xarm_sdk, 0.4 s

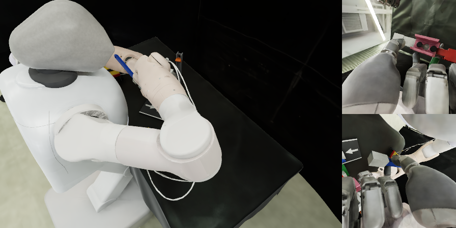R 273 6 315, -39 50 -77, -91 -11 39, 11, tips -41 -87 195, -39 -105 194, -22 -78 97, -3 -80 91, 16 -85 80. L 424 24 240, -31 -86 41, 64 -51 -58, 33, tips -45 76 196, -43 118 196, -25 78 97, -3 80 93, 15 86 83. Camera -18 -594 950, 36 49 -79, 80 -61 -1
right.set_servo_cartesian([273.0, 6.1, 314.6, 153.0, 30.3, -97.3])
right.set_gripper_position(101)
right.move_thumb(-40.7, -86.9, 194.9)
right.move_index(-39.4, -104.9, 194.0)
right.move_middle(-21.8, -78.3, 97.3)
right.move_ring(-2.6, -79.6, 90.7)
right.move_little(15.7, -85.5, 80.2)
left.set_servo_cartesian([423.7, 24.1, 239.5, -54.8, 44.7, -173.4])
left.set_gripper_position(285)
left.move_thumb(-44.8, 76.1, 196.1)
left.move_index(-43.2, 117.8, 196.5)
left.move_middle(-24.6, 78.4, 97.5)
left.move_ring(-2.9, 80.1, 93.4)
left.move_little(15.0, 85.5, 82.9)

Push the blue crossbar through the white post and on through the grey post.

right.set_servo_cartesian([262.3, -16.9, 293.0, 138.7, 25.6, -110.8])
right.set_gripper_position(0)
right.move_thumb(-40.8, -86.7, 195.0)
left.set_servo_cartesian([423.6, 24.2, 239.8, -54.8, 44.6, -173.4])
left.set_gripper_position(308)
left.move_thumb(-44.8, 76.2, 196.1)
left.move_index(-43.1, 117.4, 196.4)
left.move_middle(-24.7, 78.4, 97.4)
